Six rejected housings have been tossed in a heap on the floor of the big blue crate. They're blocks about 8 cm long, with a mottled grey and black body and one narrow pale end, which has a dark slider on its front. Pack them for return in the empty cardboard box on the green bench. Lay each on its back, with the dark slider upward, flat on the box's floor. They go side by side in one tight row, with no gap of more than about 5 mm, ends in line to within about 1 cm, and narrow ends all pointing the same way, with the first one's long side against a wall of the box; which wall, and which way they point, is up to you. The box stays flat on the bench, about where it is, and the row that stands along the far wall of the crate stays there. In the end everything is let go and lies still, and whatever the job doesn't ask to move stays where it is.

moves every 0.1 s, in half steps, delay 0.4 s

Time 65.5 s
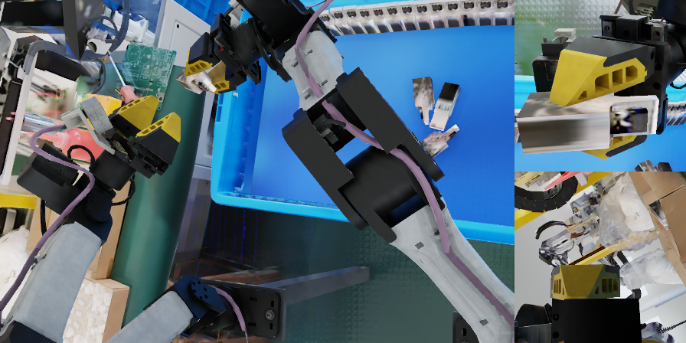C562 R396646312406506466521587456023 L392636300560524576578460451094

hold
hold
hold
hold
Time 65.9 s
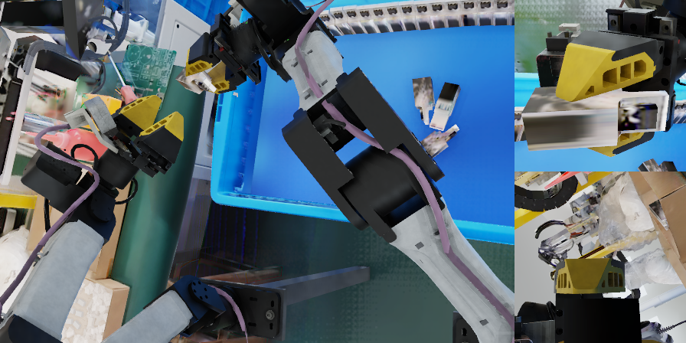C562 R396646312406506466521588457023 L392638301560524577578461452094

hold
L502504511496496499500
L501508521495492503500
L512510534495492503500
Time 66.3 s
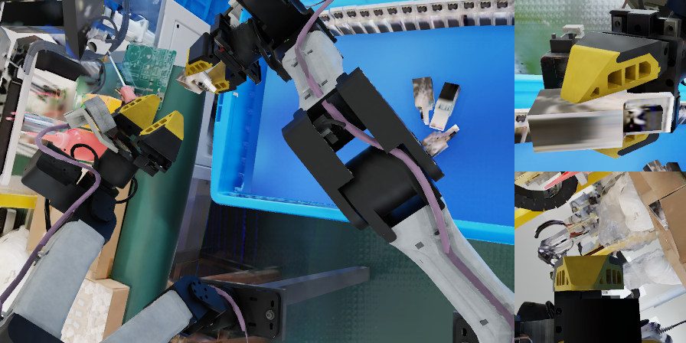C562 R396646312406506466521588457023 L392638301559524577579462452094

L521510542497492505500
L525510543499494504500
L521506542503494505500
L507502531503492503500
L504498528505494503500
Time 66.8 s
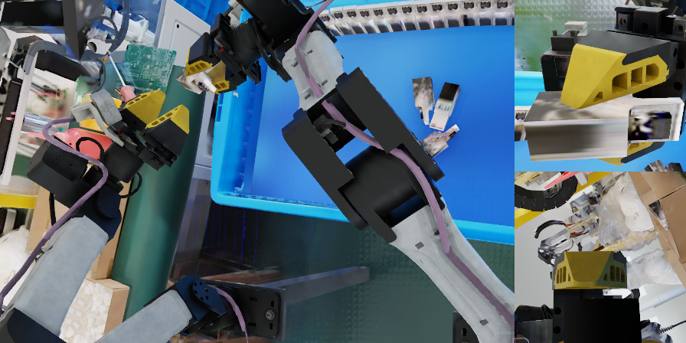C562 R396646312406506466521588457023 L394639304558527577579461453094

L504496526505494503500
L508498525506496501500
L506496520
L504494517506498501500
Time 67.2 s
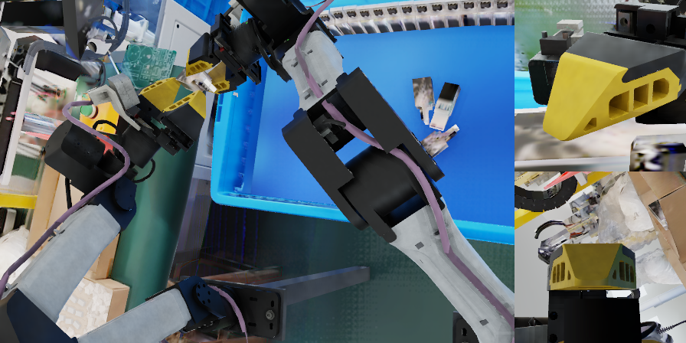C562 R396647312406506466521588457023 L398642309558529577580461454094

L507496514503500503500
L511498515503502503500
L511498515504504501500
L506494516
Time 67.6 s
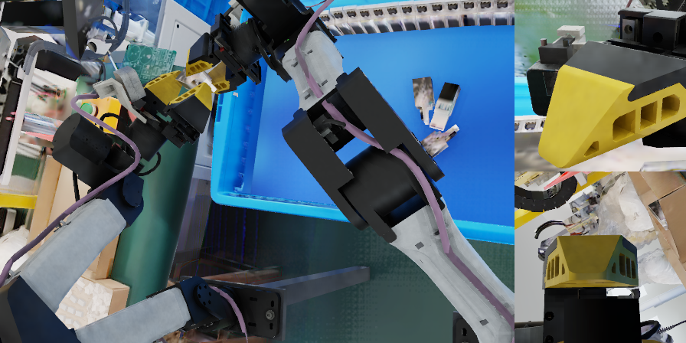C562 R396647312406506466521588457023 L400643312557528577580461455094

L501488513
L499482512505500503500
L497482512505500503500
L497482512505500503500
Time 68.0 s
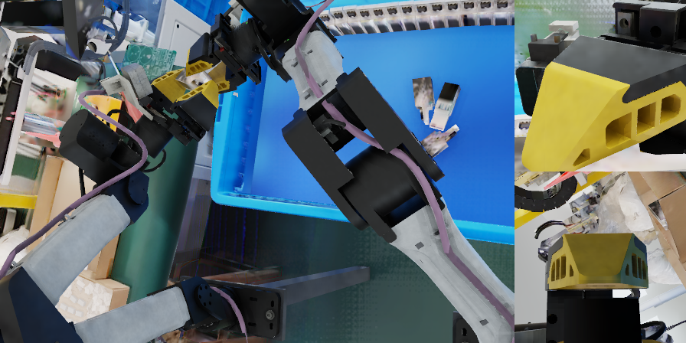C562 R396647312406506466521588457023 L402645313558529576580461454094

L496482509506500501500
L496484509506500501500
L496486507
L499490506
L499494504
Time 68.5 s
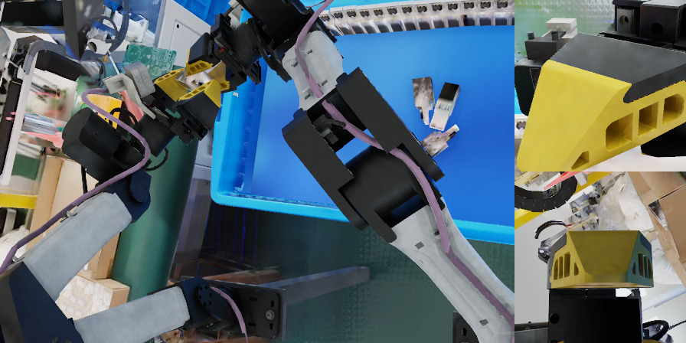C562 R396647312406506466521588457023 L403645313559529576579461453094

L500496502
hold
hold
L500498500502500500472
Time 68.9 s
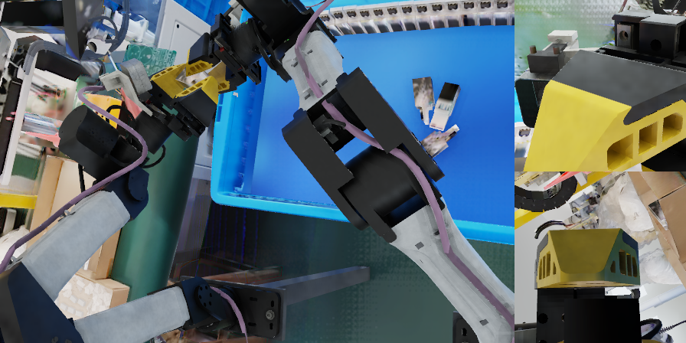C562 R396647312406506466521588457023 L403643314559528576579462453094

L500498500502500500472
L500500500500500500485
L500498500500500500486
L500498500500500500486
L500498500500500500486
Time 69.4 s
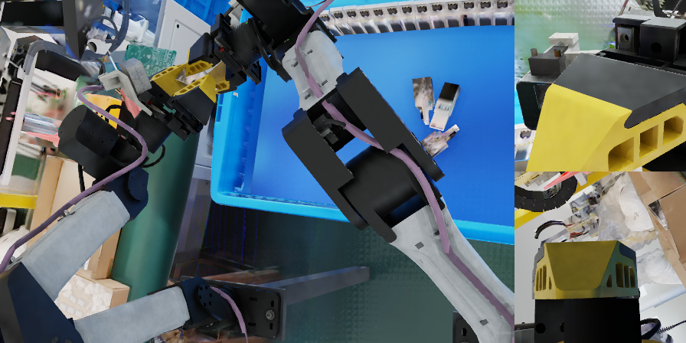C562 R396647312406506466521588457023 L402643314558528576580462453081

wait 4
R500500500500502500521
R500500500500500500521
R500500500500500500515
hold
hold
hold
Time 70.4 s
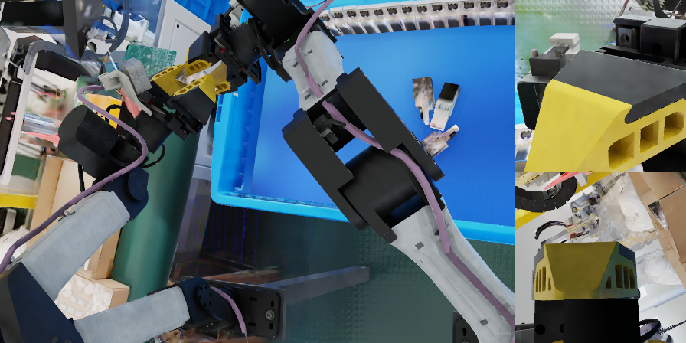C562 R396647312406506467521588456035 L402643314558528576580462453081

R502498499504498501500 L502502499
R505496497503496503500 L503500497502502500490
R518496500507494504500 L502498492503506503490
R532494504509494504500 L503496488507510504490
R552498523516504504500 L484500482511512513490
R564504540518514500500 L466502477515512522490
R578520545520528493500 L439508471507508531490
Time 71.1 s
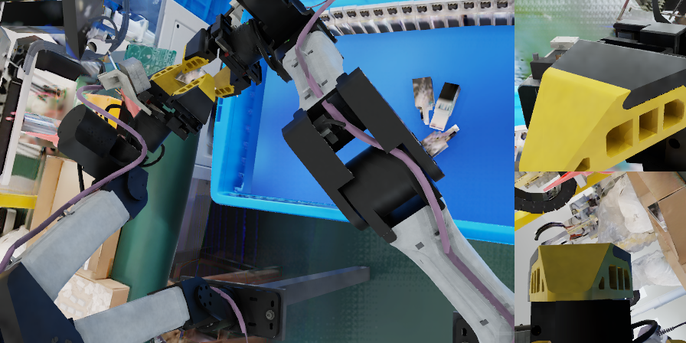C562 R396647312406506467521588457042 L402643314558527576580463453081

R578536543522540487500 L430510465500508535490
R574550524522544478500 L429518454482506533490
R569554513525544473500 L434530443469506527490
R570554509528542468500 L441542430456506520490
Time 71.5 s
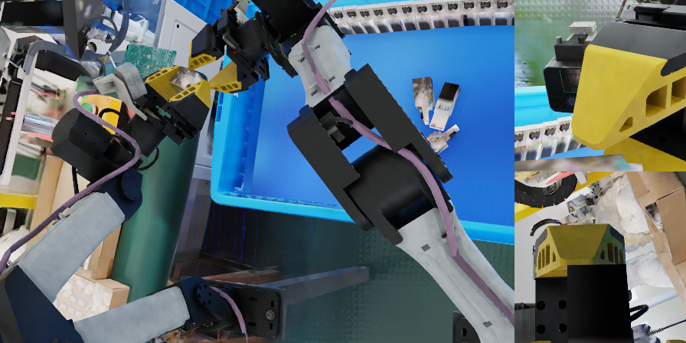C562 R402646314405507469519591463042 L399642313559528576580470449081

R570554509529540464500 L443548420447504516490
R577556512530538460500 L444554417441502513490
R581562513527536455500 L445556413440502510490
R582566509526532451500 L448552409440502508490
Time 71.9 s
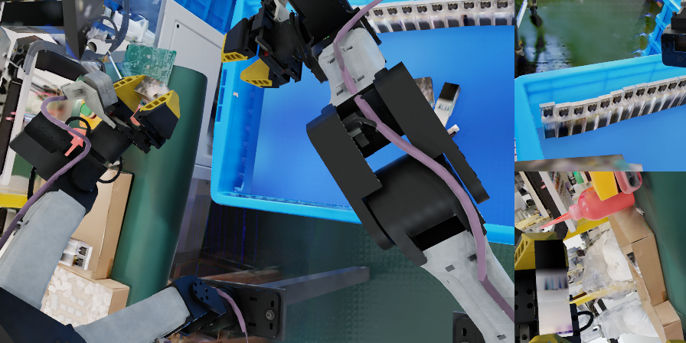C562 R413651315402519490522592467042 L384640310551540576586484451081

R583568506525530448500 L448544409441502506490
R584568502523524446500 L448538409443504507490
R586568500522522444500 L447534411445504507490
R588566501518518443500 L448530409447504508490
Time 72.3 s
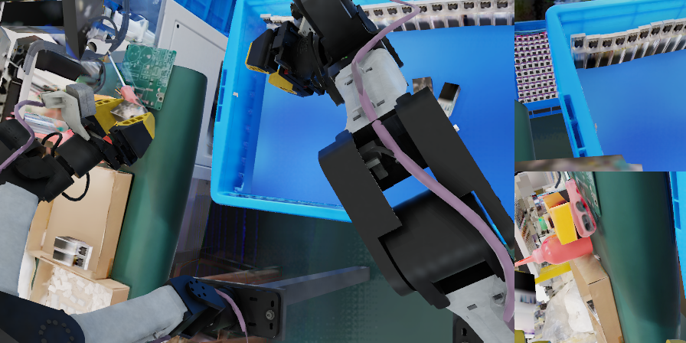C562 R423656314407537510533591475042 L372642302543560567589484457081

R589566497516516440500 L449528412449504508490
R590566493515512440500 L447526413449504508490
R591568489513510437500 L444524415449504508490
R592568487509506436500 L444522415449504508490
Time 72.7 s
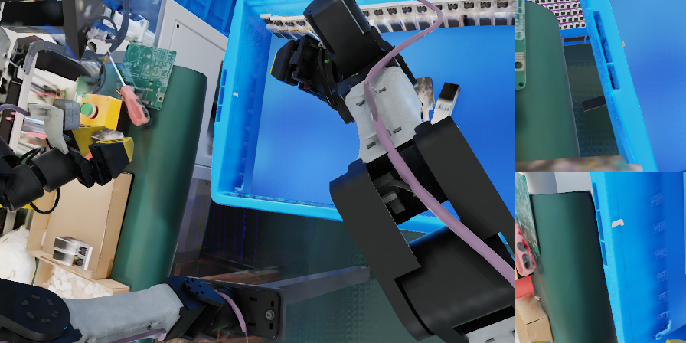C562 R433663313420555525552583481042 L359644292535577553591483463081

R590566485508502434500 L443522414451504509490
R591564483505500435500 L444520415451504509490
R591564481503498435500 L443520414451504509490
R592564479501496435500 L442520416451504507490
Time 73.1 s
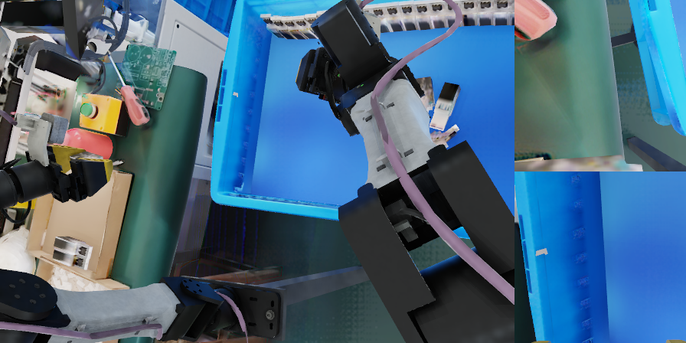C562 R444669312439571535571569485042 L347645283525589538594487467081

R590562476499492434500 L440520416451502507490
R589560474497490434500 L440518416451502509490
R587562472496488433500 L440518416451502509490
R580564468490488438500 L442516416451504509490
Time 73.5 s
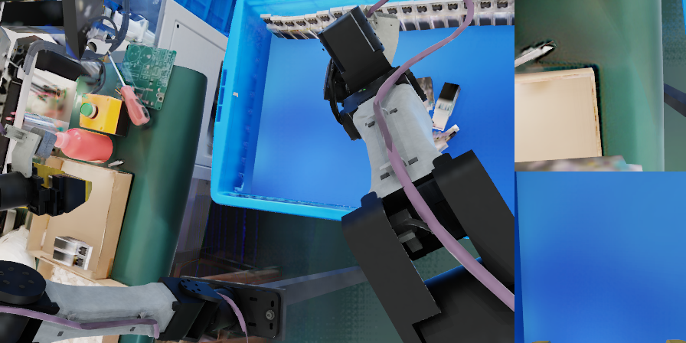C562 R455675311461583539587547487042 L334645275514597521595492470081

R574570464485488443500 L440516416451504509490
R560578465482490455500 L441518420453502507490
R545584468480494464500 L446518425458502504490
R534574471481496475500 L465518440467502500490
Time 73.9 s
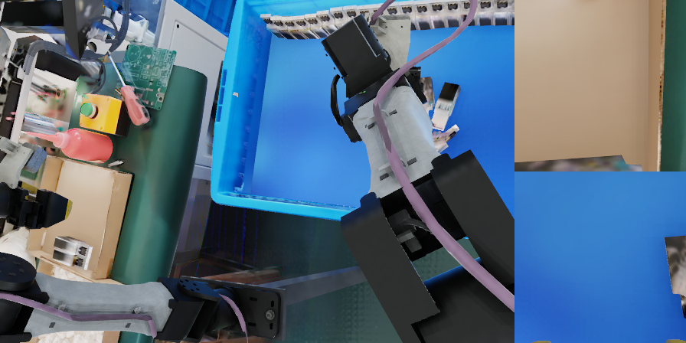C562 R465679309483589541597522492042 L322645266503600503596498472081

R526570479484498482500 L476526453474502496490
R522566487487498487500 L484532463481500493490
R519560490488500489500 L488532472485500492490
R516552494492500492500 L495540478488500491490
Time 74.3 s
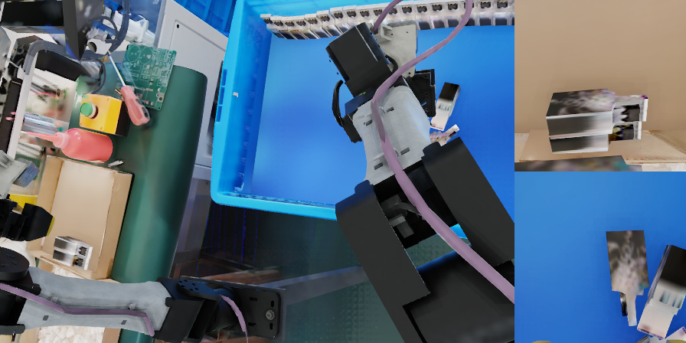C562 R471685308497592539600505496042 L310645258492599486596504472081

R515542497494502492500 L500540482490500491490
R515540499496502493500 L506544483490500489490
R515542496494502492500 L511550480489500487490
R517538496494502492500 L515550479489500485490
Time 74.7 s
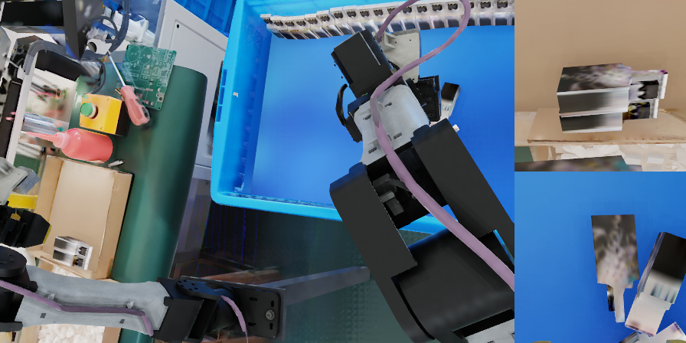C562 R472690306500594535600501497042 L306647255490598481596504472081

R518536494492502492500 L515550479489500485490
R518534492492502492500 L515550481489500485490
R516534492492502492500 L515546481489500485490
R516532492492502492500 L515542479489500485490
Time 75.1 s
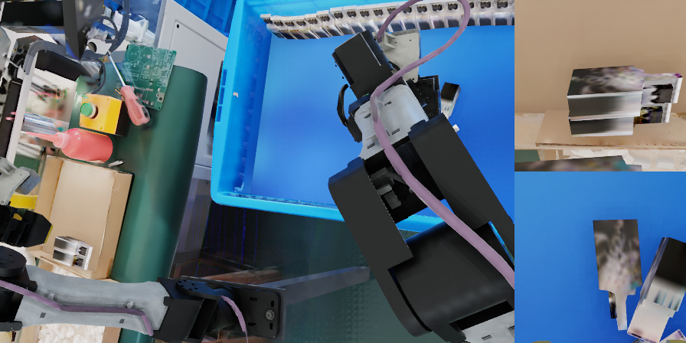C562 R472691307499593536600502497042 L305649255488598481596506473081

R512528493493500494500 L517536479489500485490
R509512498 L518534478489500485490
R504502501 L520532478489500485490
R503498503 L520532478489500485490
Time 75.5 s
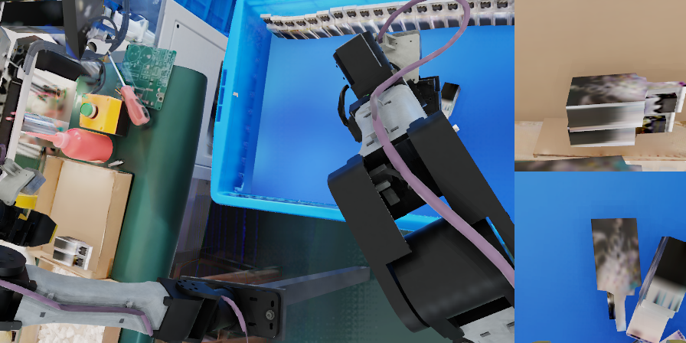C562 R472693307500594535600501497042 L305651255488597481596506473081

R503498503 L517528481491500486490
L512516486494502490490
L511506490495502495490
L507498496
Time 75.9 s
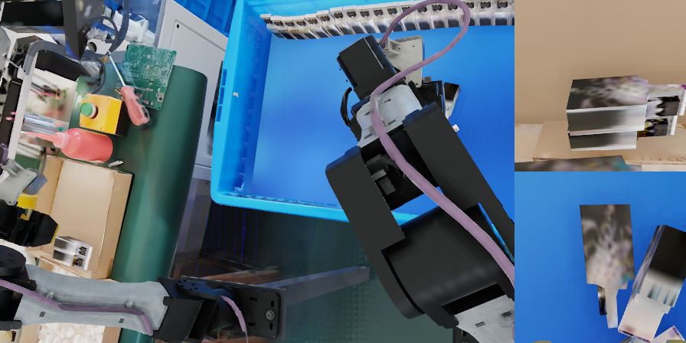C562 R473696306502594533600499498042 L305653254489597480596505473081

L505496497
L502494500
L501496502
L499496504
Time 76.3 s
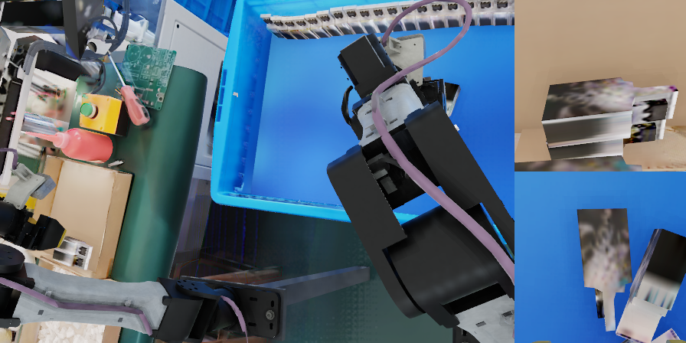C562 R474695306502594533600499498042 L306656252494597477596500472081

L499496504
L499496504
L500496502
L498496501
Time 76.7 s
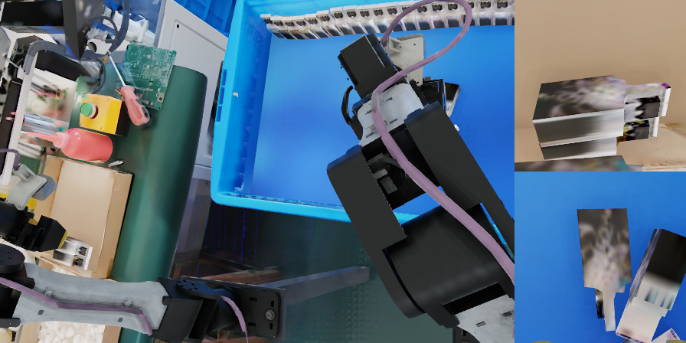C562 R474695306502594533600499498042 L307656252495597476596498472081

L498496501
L500496502
L498496501
L498496500
L498496500
L498496501
L500496502
hold
R498506508 L501504515515500497490
R496514516 L503512530526502494490
R497528530 L506526536537502492490
R499544539 L504538534543502492490
R500552543500502500500 L502550519534500494490
R497552549 L493554511527500500490
R494548544 L491558510518500502490
R493544539505500503500 L492560508514502503490
R495544530 L492552506510502502490
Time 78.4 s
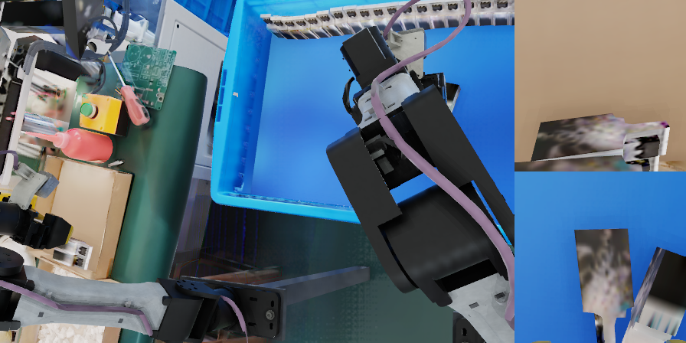C562 R474700310503595532600498497042 L308660255499599489596498472081

R494544525 L495548503506500499490
R493532519 L497536503507500498490
R494528517 L499530504505500497490
R492524515 L501528502505500495490
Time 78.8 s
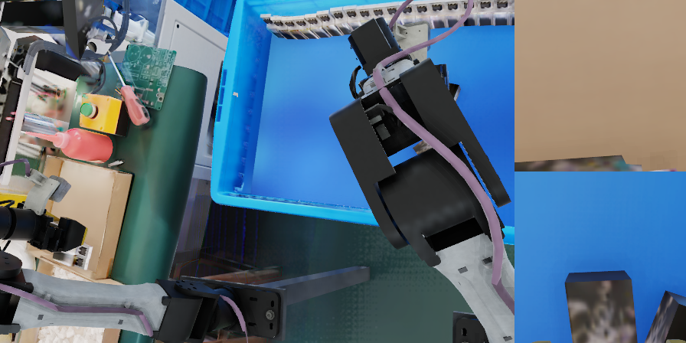C562 R474707316504595531600497496042 L309668255499600495596499472081

R494524515 L503526503503500495490
R494524507 L506526501504500493490
R494522499 L506526501504500493490
R493520494 L506524501502500492490
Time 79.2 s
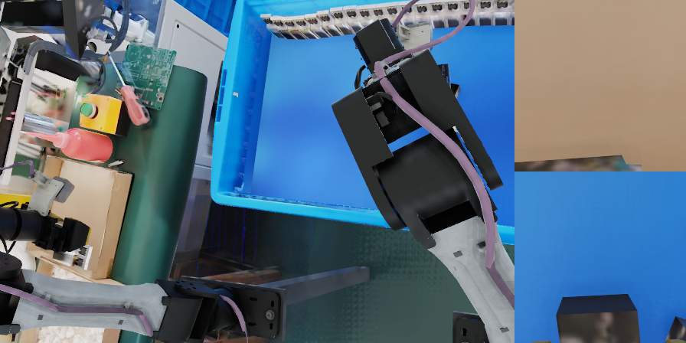C562 R474712318504595532600497496042 L308670255497600496596502472081

R495518488 L504518501
R497520479 L502508500
R497520477 L500500500
R499518479
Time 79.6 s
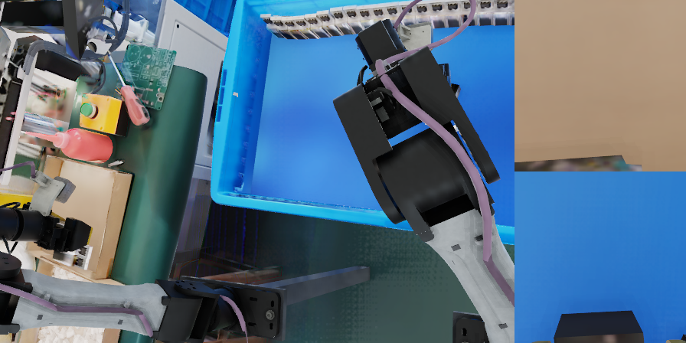C562 R474714319504594533600497496042 L308671255498600498596501473081

R501518478
R501518478494500501500
R499518477494500501500
R499518477494500499500
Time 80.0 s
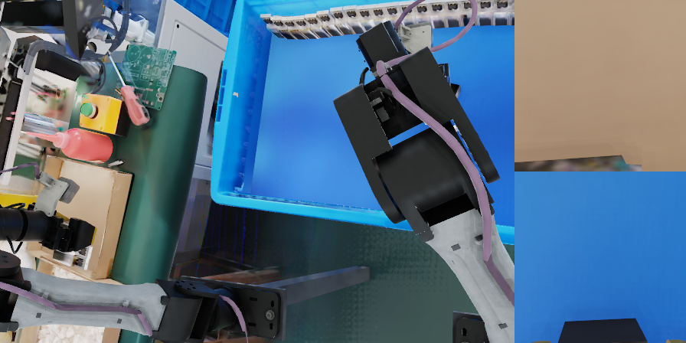C562 R474715319503594535600499496042 L308673255501600498596499472081

R501518478492500498500
R503516478492500498500
R505516479492500498500
R505516481492500498467 L499498496
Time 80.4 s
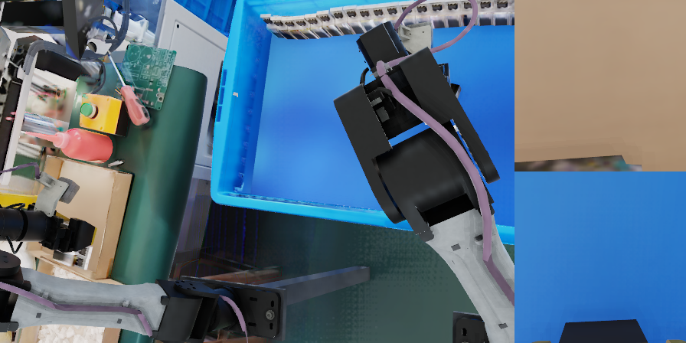C562 R474715319503593536600499496042 L308673255501600498596499472081

R505514481492500498467 L498498491500502502490
R501510488494500499483 L497502487
R500508492496500499487 L497504485
R500506492496500499487 L497504489
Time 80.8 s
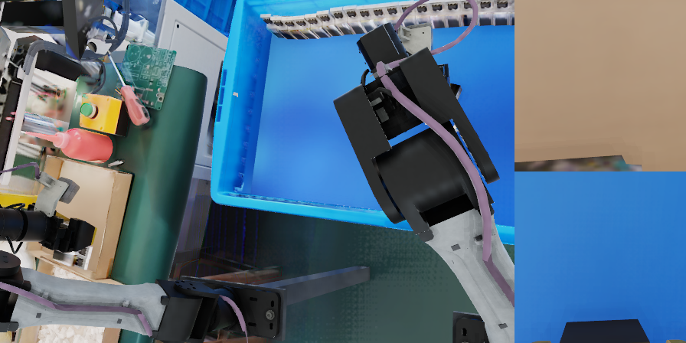C562 R474715319503593536600499496035 L308673255501600498596499473081

R499506494496500499487 L496504493
R499506494 L495504497
R499506494 L497504497
R499506494 L497502497
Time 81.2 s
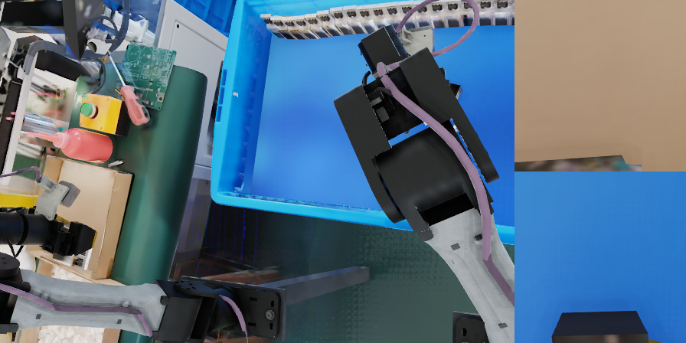C562 R474716318503594535600499496023 L308674253501600498596498472081

R499506494 L499502498
R499506494
R499506494
R499506494
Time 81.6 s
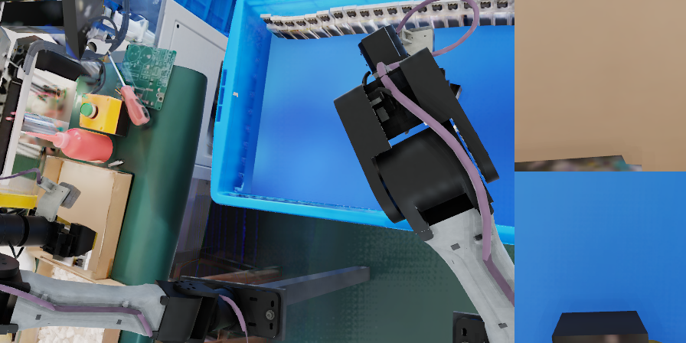C562 R474716318503594535600499495023 L308675253501600498596499472081

R499506494
R499506494
R499506494
R499496494 L499498498500498500515
R500488492 L499498498500498500515
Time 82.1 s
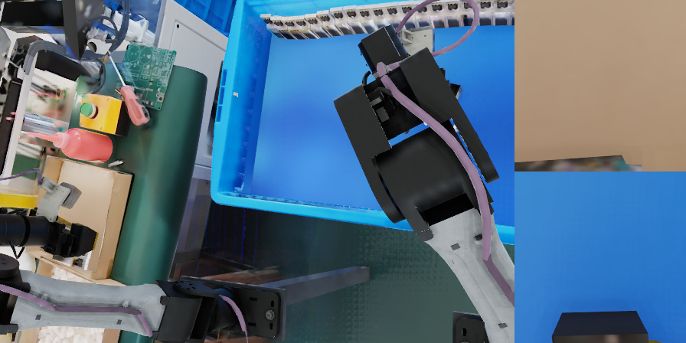C562 R474716318503594535600499495023 L308675253500600498596499472081

R498464489 L499498498500498500512
R499442485496500499490 L500496500
R494416482497504505490 L501480502
R483392494503510511490 L501464504
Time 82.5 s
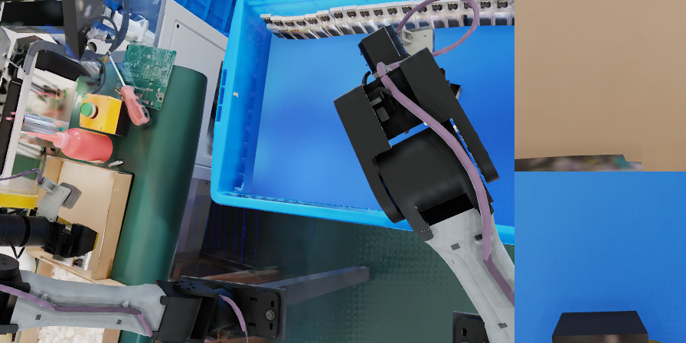C562 R474716318503594535600499495023 L308675253500600498596499472088

R456382510515514522490 L501438506
R436382519525518531490 L498414508
R419398513528518536490 L502400509500490502500
R411408509531520540490 L513400507498480501500
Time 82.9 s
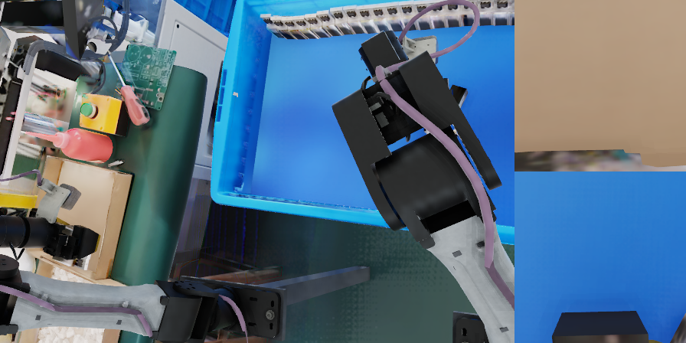C562 R476714311505597526600496494023 L308675252501600498596499472094

R405408518535520543490 L539420509495466497500
R401402528540522547490 L562442515494458492500
R397396537544522548490 L584460526492454490500
R395392536546522550490 L593472531490452489500
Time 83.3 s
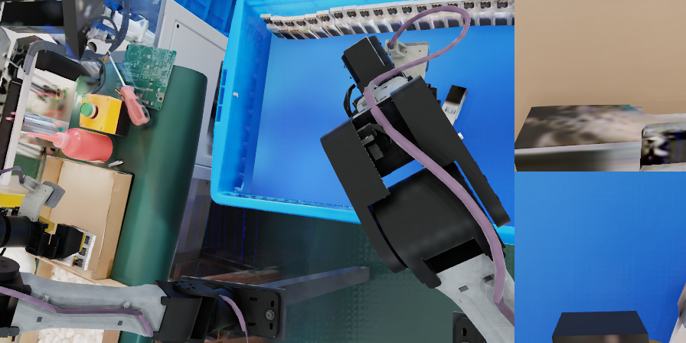C562 R470705305499596526599505487023 L306665253499600498597500474094

R395392536545522552490 L602480529489452487500
R395388534547524552490 L601484526489450487500
R395386536547524552490 L599482526490448489500
R395382536549524553490 L597482525490448489500
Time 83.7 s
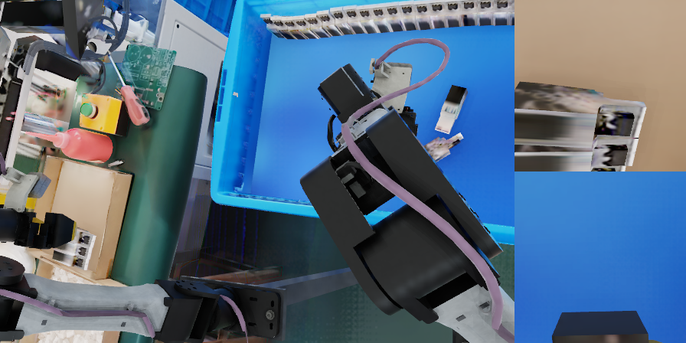C562 R459701299489594533596519480023 L313656255501600496600499491094

R395378536549526553490 L598480528490448489500
R421386545543522545490 L571484519494460492500
R421384545543522545490 L573486520494460490500
R418380540544522548490 L579486521493456488500
